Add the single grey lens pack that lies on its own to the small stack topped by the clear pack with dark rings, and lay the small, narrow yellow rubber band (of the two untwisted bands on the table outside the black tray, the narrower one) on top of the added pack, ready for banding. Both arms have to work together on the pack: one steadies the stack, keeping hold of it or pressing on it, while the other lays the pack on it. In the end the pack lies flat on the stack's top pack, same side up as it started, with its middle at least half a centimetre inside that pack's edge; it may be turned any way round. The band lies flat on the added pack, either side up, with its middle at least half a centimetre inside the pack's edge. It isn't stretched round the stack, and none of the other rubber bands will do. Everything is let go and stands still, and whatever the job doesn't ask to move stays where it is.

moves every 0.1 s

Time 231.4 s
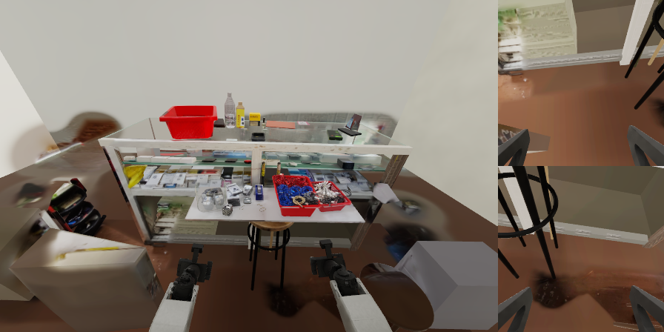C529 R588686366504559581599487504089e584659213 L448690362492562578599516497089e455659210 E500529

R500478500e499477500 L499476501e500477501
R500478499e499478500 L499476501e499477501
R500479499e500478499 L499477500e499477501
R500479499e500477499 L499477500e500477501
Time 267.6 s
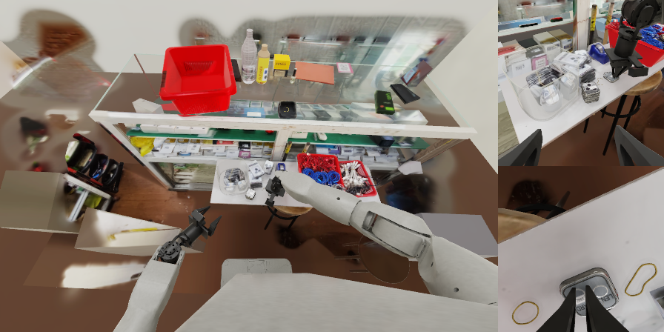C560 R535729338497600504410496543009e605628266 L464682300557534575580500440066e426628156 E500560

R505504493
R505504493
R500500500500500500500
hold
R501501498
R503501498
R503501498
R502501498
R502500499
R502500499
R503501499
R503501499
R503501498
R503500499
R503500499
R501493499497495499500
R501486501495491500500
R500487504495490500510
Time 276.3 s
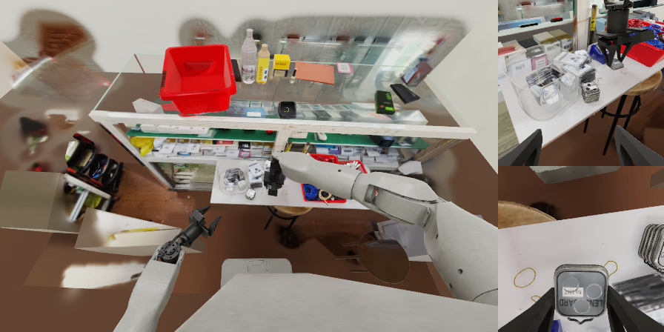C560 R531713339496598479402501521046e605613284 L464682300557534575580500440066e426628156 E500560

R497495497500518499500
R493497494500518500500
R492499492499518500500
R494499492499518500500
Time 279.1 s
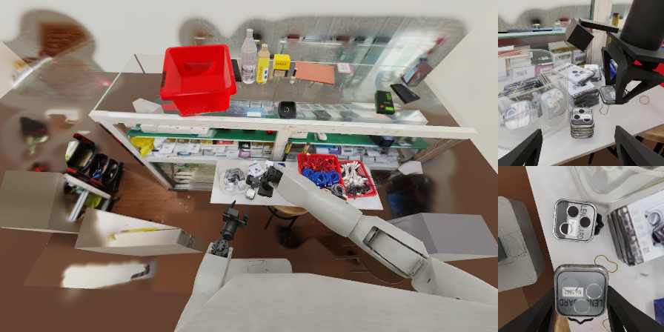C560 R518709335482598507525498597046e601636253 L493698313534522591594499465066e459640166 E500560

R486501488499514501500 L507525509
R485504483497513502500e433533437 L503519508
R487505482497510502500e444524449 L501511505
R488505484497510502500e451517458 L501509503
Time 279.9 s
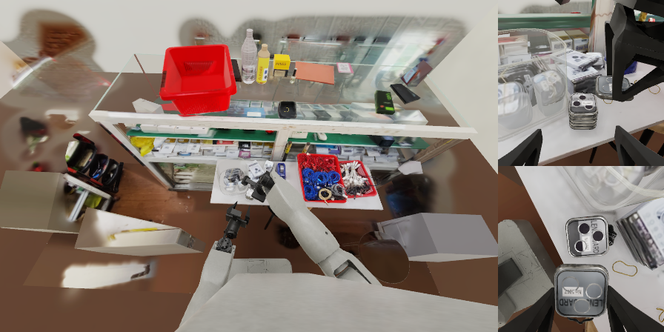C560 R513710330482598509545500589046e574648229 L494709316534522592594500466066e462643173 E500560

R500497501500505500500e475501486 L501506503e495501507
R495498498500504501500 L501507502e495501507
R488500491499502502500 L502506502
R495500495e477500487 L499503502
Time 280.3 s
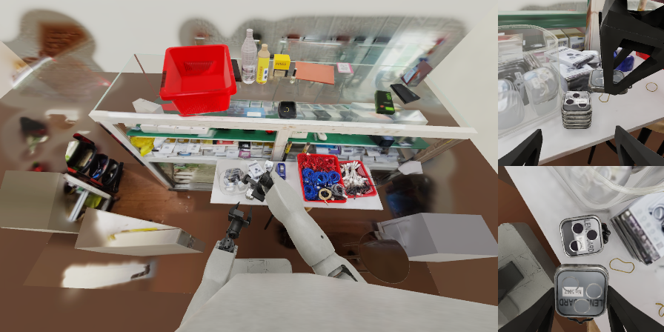C560 R513710330483598511549499587046e567649226 L496712316535522591593500464066e461644175 E500560

R500498499e481499490 L498500502
R495498498 L498498502
R491498496 L499498502
R504498502 L499498501
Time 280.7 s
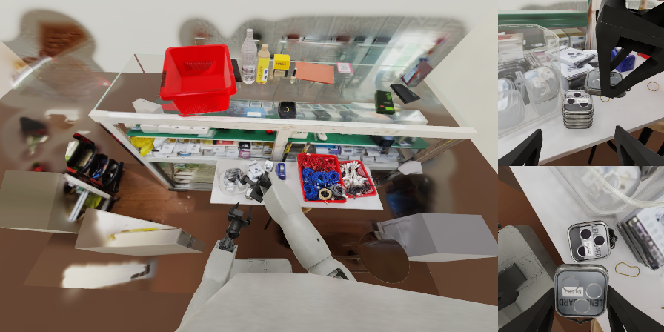C560 R511710329481598510549500587046e563649224 L496712317535522591594500465066e461644175 E500560

R506499502
hold
R498499499
hold
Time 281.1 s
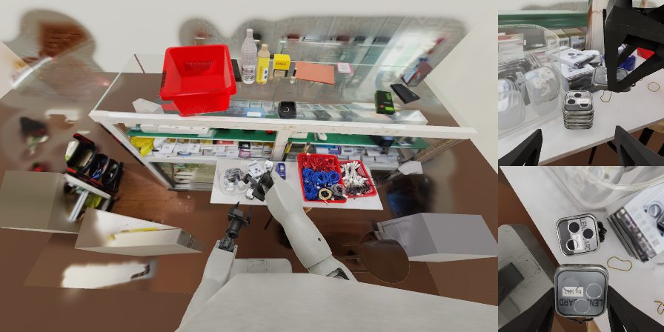C560 R513710331482598511550499586046e563649224 L496712317534522591594500465066e461644175 E500560

hold
hold
hold
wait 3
R493501504500501500500 L503509510
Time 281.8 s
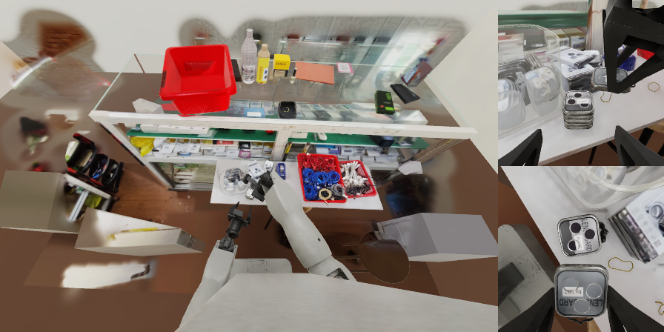C560 R512710330482598511550500586046e562649224 L496713317534522591594500465066e461644177 E500560

R487503509 L507520521
R484503510500502500500e471495506 L508520524
R486501512e470494505 L510511525501501499500
R484500510 L509509521
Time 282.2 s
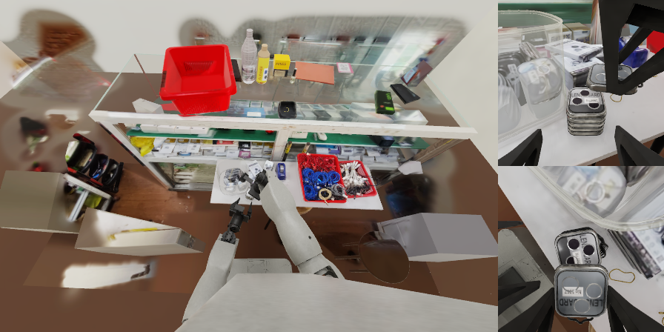C560 R508712333483598511552500585046e554648225 L496720325534522592594501465066e463647186 E500560

R486501506 L508512516
R493502507 L507508513
R497499508e491496505 L507504509e497501514
R499498506e499498505 L505501504e495500508
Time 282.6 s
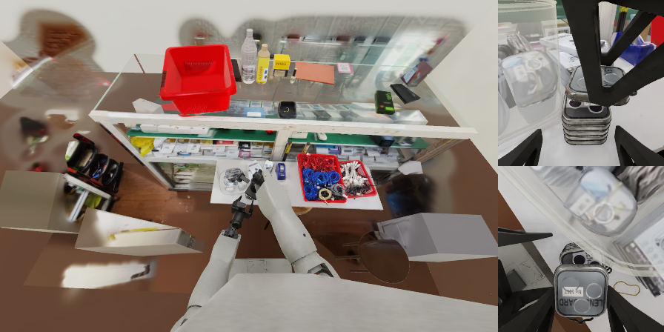C560 R505714334482598510552500586046e551647227 L500724329535522591593500464066e464648193 E500560

R497499504 L504499505
R497501504 L500500508
R502501505e501498504 L500500506e499500506
R502500505 L502498507
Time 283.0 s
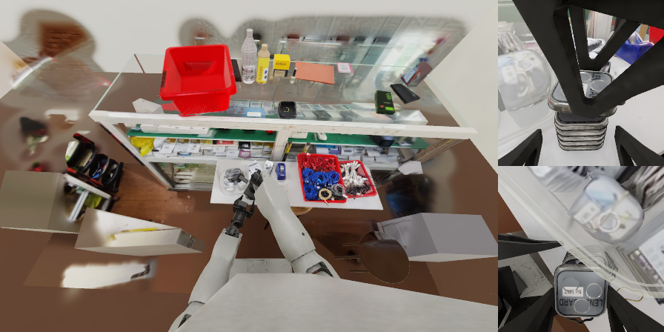C560 R503715334482598510551501586046e550647227 L500725331535522591593500464066e464649195 E500560

R500501505 L502499507
R501500505e501498504 L502499505e499499506
R500500504 L503499505
R501501505 L504499506
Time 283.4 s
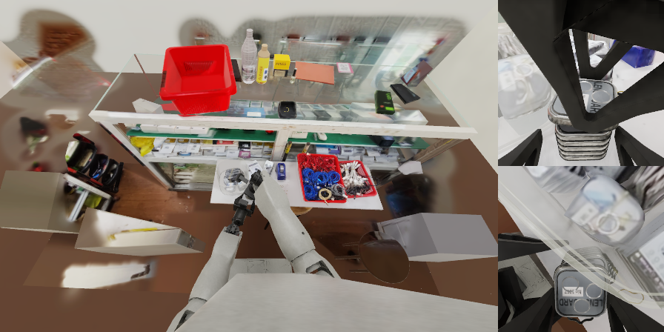C560 R503716334482598510552501586046e550647228 L501725333535522591593501464066e464649197 E500560

R500500505 L501499505
R500499504 L501498503500500499495
R500497504 L501498501500500499495
R500496504 L501499500500500499492
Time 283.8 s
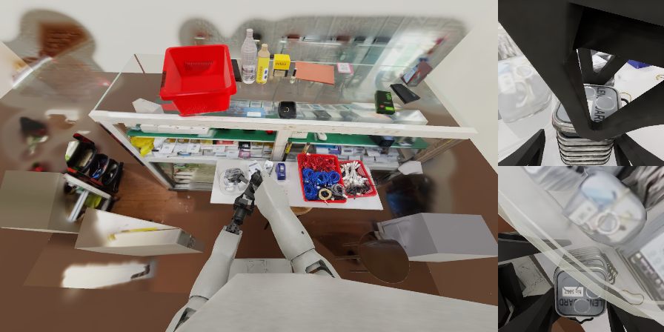C560 R503717334483598510552501586046e550647228 L501725334535522591593501464059e464649198 E500560

R500496504 L501499500500500499492
R500496504 L502499501500500499492
R500497503 L501498501500500499492
R500498502 L501498501500500500492
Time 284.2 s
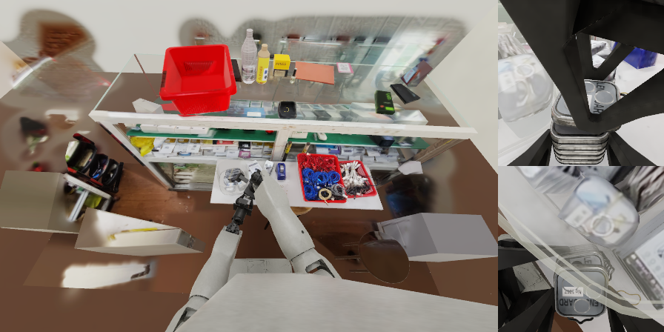C560 R503717335483598511552500586046e550646229 L501725334535521591593500464046e464649199 E500560

L500498500500500500492
L500498500500500500492
L500499500500500500495
L501499499500500500495
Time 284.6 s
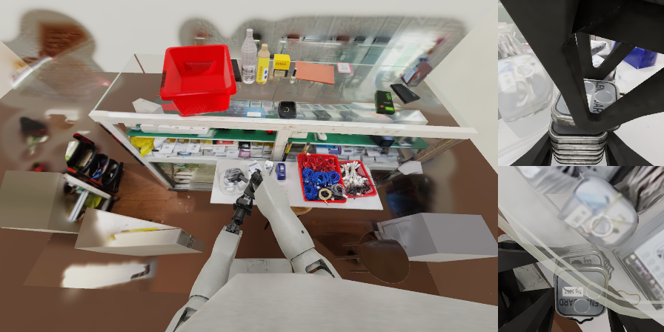C560 R503717335482598511552500586046e550646229 L501725334535521591593500464045e464649199 E500560

L500499500500500500506
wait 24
R501501500
R500504500
R500503500e501499502 Le500499499
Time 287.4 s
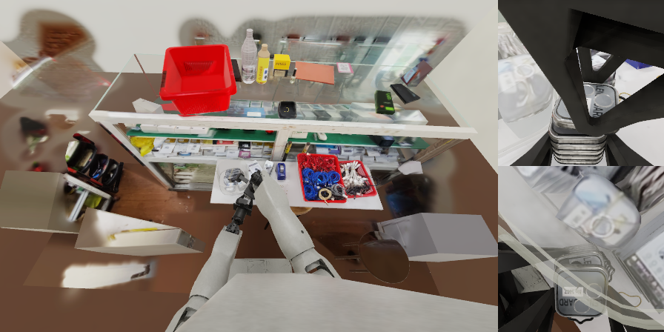C560 R503718335482598511552500586046e550646229 L501725334535521591593500464045e464649199 E500560

R500501500
R502501501
R502502501
R501503500
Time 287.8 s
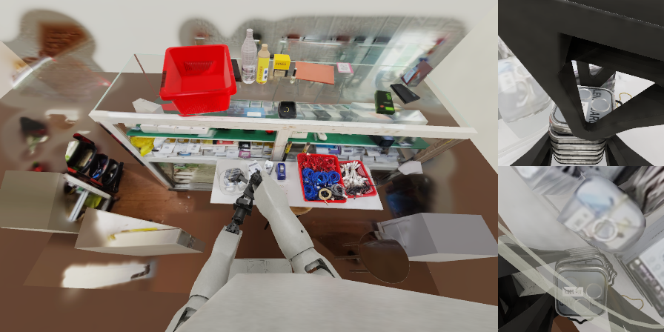C560 R503719336482598511552500586046e550646229 L501725334535521591593500464045e464649199 E500560

R501504499
R502503500e502499501 Le500499499
R503503499
R503504499
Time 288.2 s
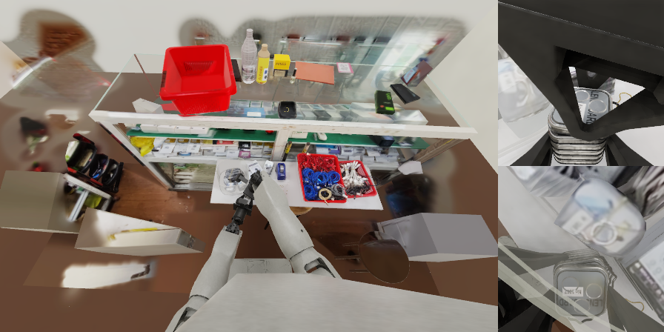C560 R502719336482598511552500586046e550646230 L501725334535521591593500464045e464649199 E500560

R501504498
R502505498
R500500500
R500500500
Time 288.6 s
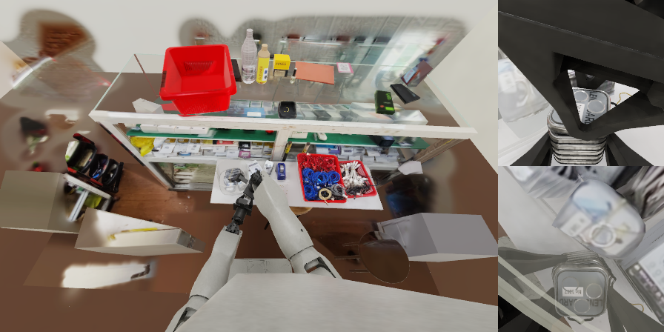C560 R502720336481598511552500586046e550646230 L501725334535521591593500464045e464649199 E500560

R501501499
R502502499
R502501498
R502501498
R502501498500500500516
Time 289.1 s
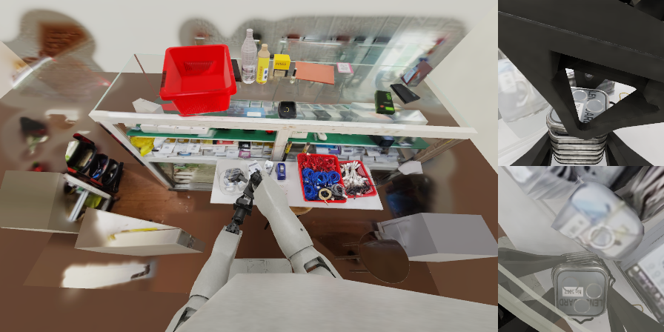C560 R502720337482598511552500586048e550646230 L501725334535521591593500464045e464649199 E500560

R502500499500500500516
R501499499500500500510
R500498500
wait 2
R500484500
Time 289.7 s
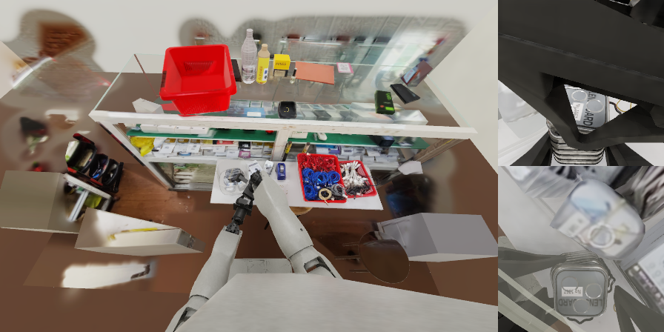C560 R502720336482598511552500586061e550646230 L501725334535521591593500464045e464649199 E500560

R500469500
R500473502
R507482505503493499500 L500499499500500500526
R511486504504486497500e517501502 L500498500500500500526
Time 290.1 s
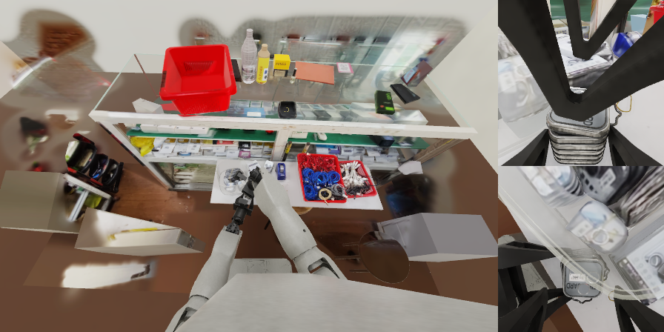C560 R502711336481598511546499589061e554647230 L501725334535521591593500464061e464649199 E500560

R516489506505483496500e520501503 L500499500500500500517
R515491509506484497500
R511495507505486498495 L496496490
R510498506504489498495 L492494480e486496479
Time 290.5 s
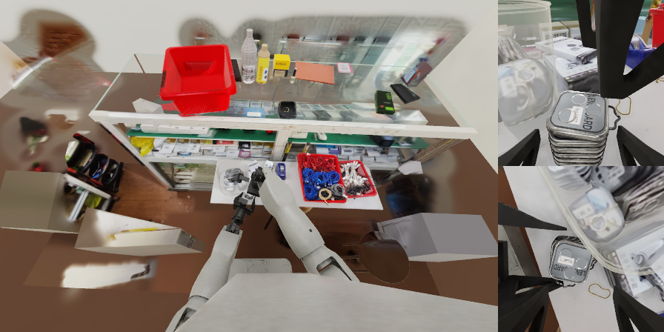C560 R506709338482597514525491596057e561647231 L501723334535520591593500464070e463649197 E500560

R509498505503489498492 L490486473e482493468
R508497506504487498492 L485484468
R509496506503488498492 L488481470
R510496507503489498492 L485478476498500501500
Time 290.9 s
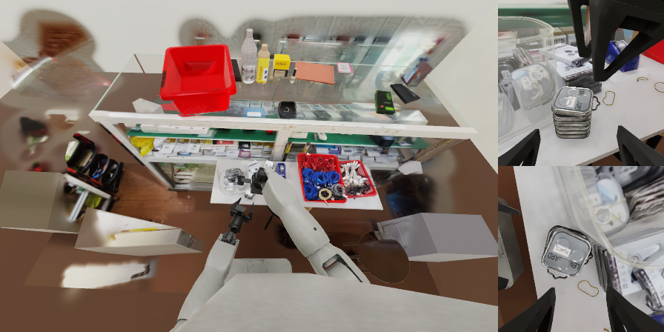C560 R509710339482597515508486599045e566647233 L498716322536521591593500463070e456646184 E500560

R509496507504488498492 L481477478498502501500
R508497506504488498493 L478474481499503501500
R509497505504488498492 L474477483498504502500
R509497506504488498492 L474477485497505502500
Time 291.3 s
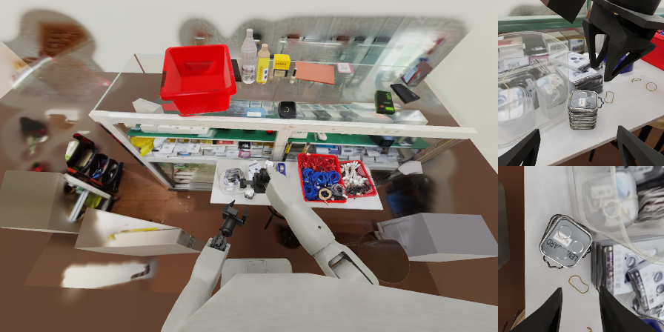C560 R511710340482597516490482598032e572647235 L490706316540523588591500458070e447642174 E500560

R509497507504489498500 L474478486497505502500
R509497508504489499493 L473479485497505502500
R509496507504488499495 L473478485497506501500
R509497506504488498500 L474478486497506501500
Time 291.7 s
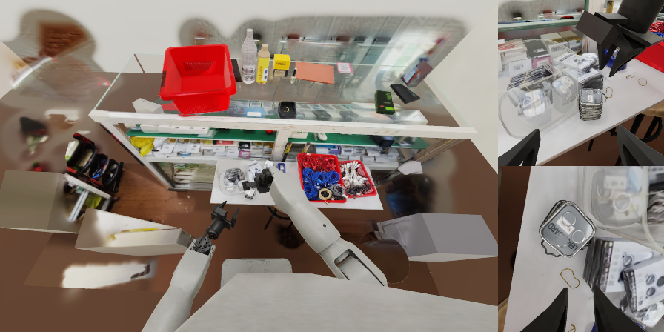C560 R514710341481597518474478594023e577646237 L480698311547527584587500452070e435637168 E500560

R509497506503490498492 L473478486497506502500
R508496506503490498495 L474477485497506502500
R507496507503491498492 L475478485497505502500
R507497506503492499493 L475479486497505502500
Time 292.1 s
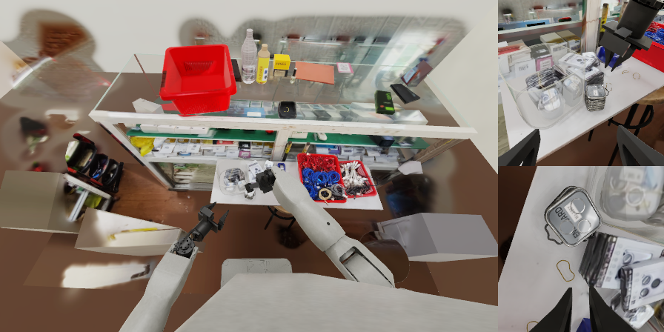C560 R516710342481596518461475589013e582645239 L469689306552532579584500445070e423631164 E500560

R506497506503492499493 L476478485497506502500
R506498505503493499495 L475478486497506502500
R508499506504489498495 L485487491498504501500
R510500507505484497500 L496497495
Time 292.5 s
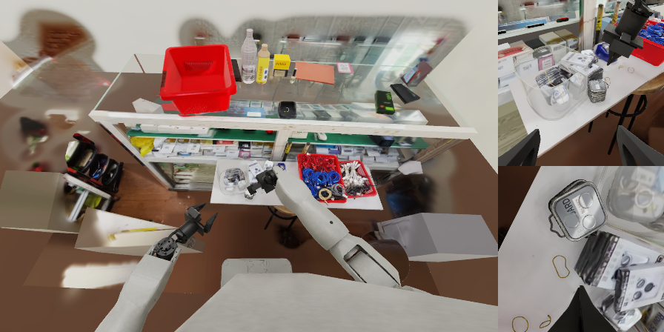C560 R517710343479596520447472580000e586644240 L460682302556535575580501440070e413624161 E500560

R514507509506482497500 L502501497
R516513510506483497500 L503500498
R514517507503491497500
R507516503501497498500
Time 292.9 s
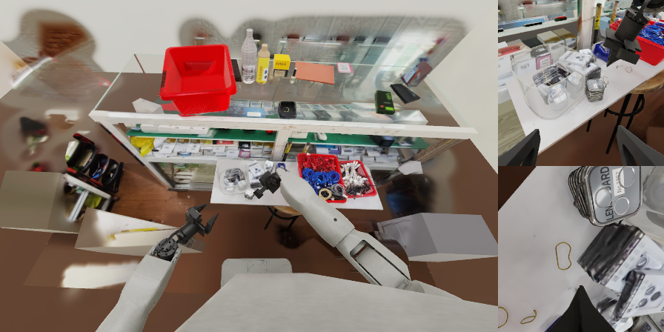C560 R523717345479595521433470568000e591643243 L461683302556535575580501440070e413624161 E500560

R501512503
R496508501
R496504502
R498503503
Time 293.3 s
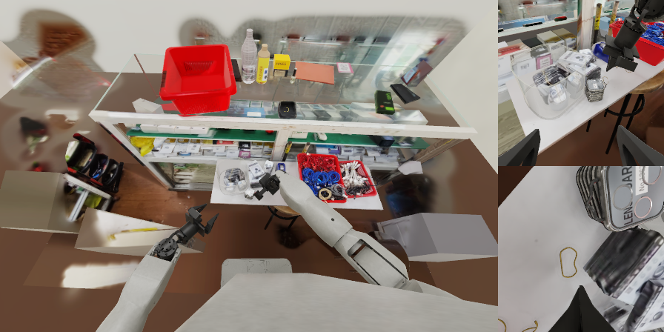C560 R522721345479595521432470567000e590643243 L461683302556535575580500440070e413624161 E500560

R499504503
R499505502
R498505502
R498502502
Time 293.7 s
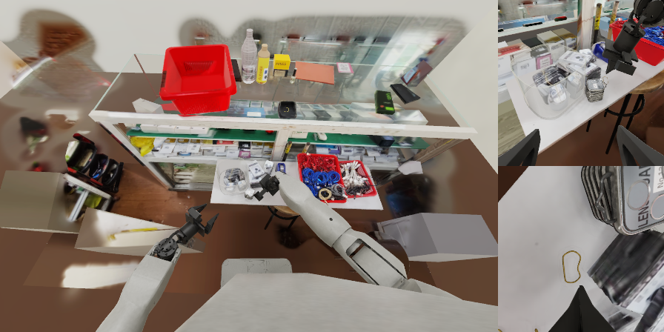C560 R523724345479595521432470567000e589643244 L461683302556535575580500440070e413624161 E500560

R498498503
R498496503
R498496503
R498496503
R498496503
R498497502
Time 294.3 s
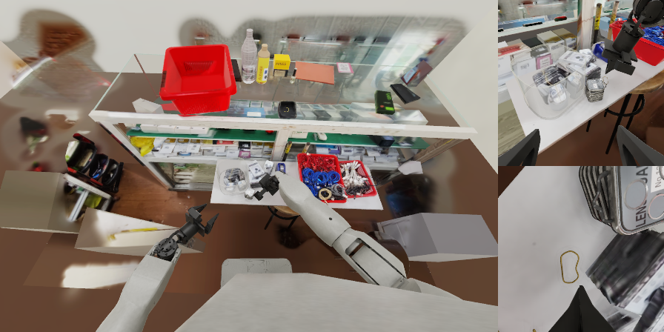C560 R522724345479595522432470567000e589643244 L461683302556535575580500440070e413624161 E500560

R499498501
hold
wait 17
R499501500
R499504499
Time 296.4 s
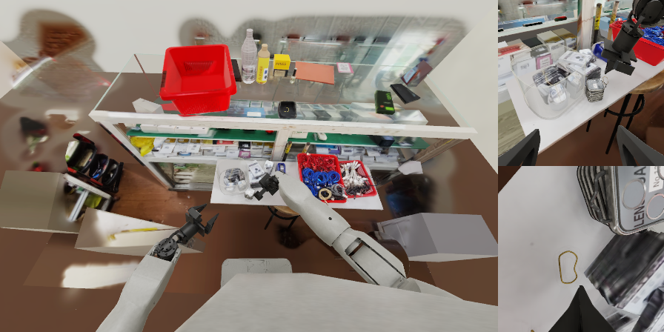C560 R522724346479595522432470567000e589643244 L461683302556535575580500440070e413624161 E500560

R498505499
R498505499
R497505499
R498504499
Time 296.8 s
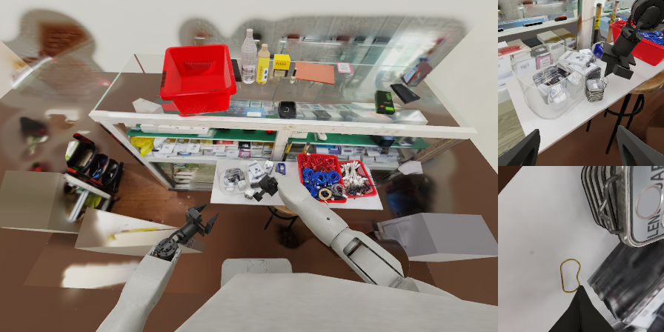C560 R521727345479595522432470567000e588643244 L461683302556535575580500440070e413624161 E500560

R498504499
R498505500499499500500
R499504500
R499503501
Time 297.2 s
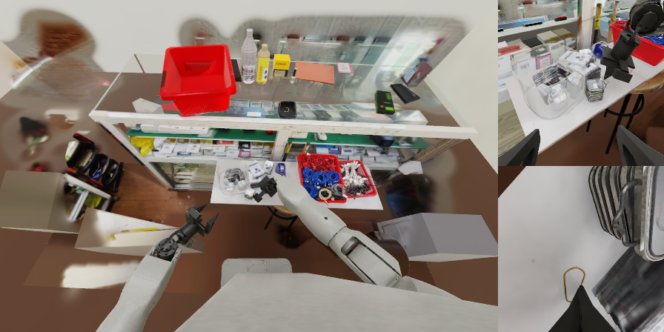C560 R521729345479596521432471567000e587643245 L461683302556535575580500440070e413624161 E500560

R499503501
R499505500
R500505499
R500500500
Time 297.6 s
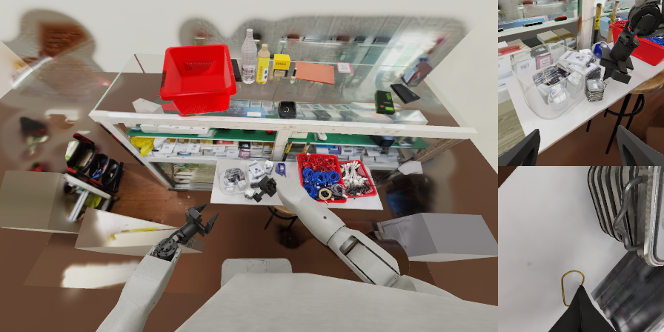C560 R521731345479595521431470566000e586643245 L461683302556535575580500440070e413624161 E500560

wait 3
R501501500
R500503499
R502503499
R504502498
R506502497
R507501497
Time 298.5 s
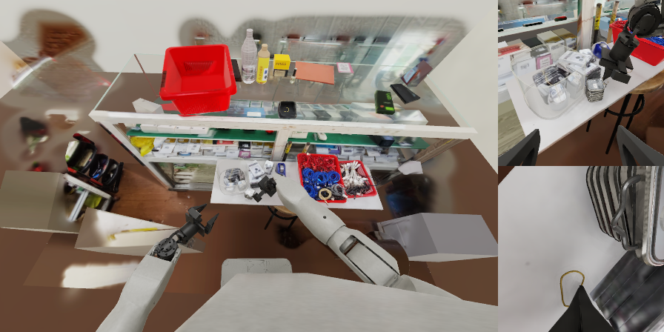C560 R521730345478595521431470566000e586643246 L461683302556535575580500440070e413624161 E500560

R507500498
R510503495
R514505493
R517505491
